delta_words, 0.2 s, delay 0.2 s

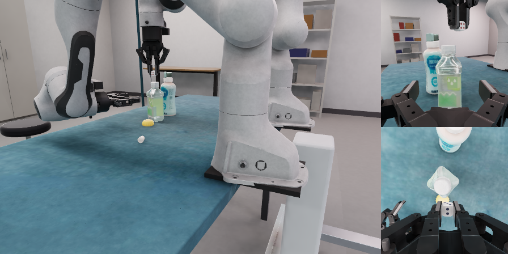R -144 65 1053, 1 100 0, 97 -1 -23, 16. L -224 170 1017, 77 -1 64, 64 2 -77, 85. Camera 276, 0 27 96, 100 0 0

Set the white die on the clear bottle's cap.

R left 10 down 12 away 1 cw 1 close 16 L left 4 down 4 near 5 tipnear 1 cw 1
